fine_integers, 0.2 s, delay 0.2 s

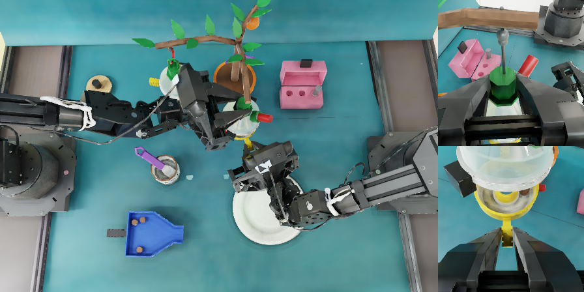R 54 -66 80, 81 31 -50, 38 -93 4, 12. L 107 -41 207, 27 -93 -26, -96 -28 1, 25. Camera -138 11 796, 26 0 -97, -1 -100 0
5444,-6556,7977,-25381,-5276,-14806,1165,10742,-4086,20682,16417,-12154,12428,2466

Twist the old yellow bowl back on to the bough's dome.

6001,-6228,8843,-25480,-4811,-15034,0,10739,-4075,20682,16425,-12155,12429,0
